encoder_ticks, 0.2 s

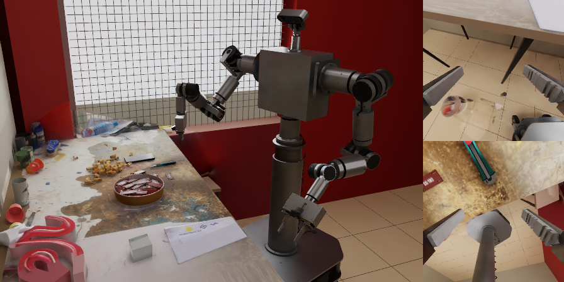R joints 133 -84 65 86 25 -123 -109, 396 -429 129, 0 0 -100, -67 -74 0, 78. L joints -79 -90 107 -99 21 42 -25, 503 427 21, 75 -1 -66, -1 -100 0, 78. Torso joints 56. Base. Camera 1546 1267 874, -59 -73 -34, -78 63 0
3561,1093,2792,3032,2331,647,809,78,1154,1023,3263,926,2293,2522,1768,78,56,0,0,2048

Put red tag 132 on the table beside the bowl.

3561,1093,2792,3032,2331,647,809,78,1154,1023,3263,926,2293,2522,1768,78,56,10,-2,2058
